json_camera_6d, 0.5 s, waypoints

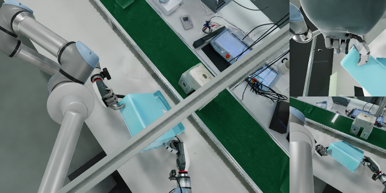R 130 264 1302, -74 -68 -5, 32 -41 85, 61, tips 32 75 197, 38 153 203, 32 113 125, 3 132 142, -23 143 118. L -118 22 1245, 95 30 7, -8 47 -88, 63, tips -24 74 200, -27 152 205, -19 114 124, -3 124 104, 16 127 84. Camera 1516, 0 -27 -96
{"right": {"position": [0.130, 0.264, 1.302], "rotation": [0.596, -0.614, -0.518, 0.321, -0.408, 0.854], "gripper": 0.061, "thumb": [0.032, 0.075, 0.197], "index": [0.038, 0.153, 0.203], "middle": [0.032, 0.113, 0.125], "ring": [0.003, 0.132, 0.142], "little": [-0.023, 0.143, 0.118]}, "left": {"position": [-0.118, 0.022, 1.245], "rotation": [0.295, -0.829, -0.475, -0.085, 0.472, -0.877], "gripper": 0.063, "thumb": [-0.024, 0.074, 0.200], "index": [-0.027, 0.152, 0.205], "middle": [-0.019, 0.114, 0.124], "ring": [-0.003, 0.124, 0.104], "little": [0.016, 0.127, 0.084]}}

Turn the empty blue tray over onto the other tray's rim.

{"right": {"position": [0.198, 0.228, 1.325], "rotation": [0.219, -0.462, -0.859, 0.535, -0.679, 0.502], "gripper": 0.042, "thumb": [0.032, 0.075, 0.197], "index": [0.038, 0.153, 0.203], "middle": [0.032, 0.113, 0.125], "ring": [0.003, 0.132, 0.142], "little": [-0.023, 0.143, 0.118]}, "left": {"position": [-0.090, 0.032, 1.318], "rotation": [-0.076, -0.661, -0.746, -0.326, 0.724, -0.608], "gripper": 0.042, "thumb": [-0.024, 0.074, 0.200], "index": [-0.027, 0.152, 0.205], "middle": [-0.019, 0.114, 0.125], "ring": [-0.003, 0.124, 0.104], "little": [0.016, 0.127, 0.084]}}
